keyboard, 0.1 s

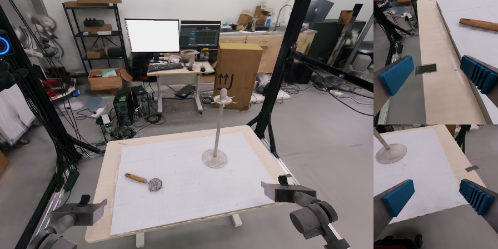R 381 675 457, 0 68 73, 100 3 -3, 74. L -384 728 404, -2 67 74, 100 2 1, 74. Base. Camera 773, 1 61 80, 100 -1 0

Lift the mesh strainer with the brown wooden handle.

B 4 3 -0.2
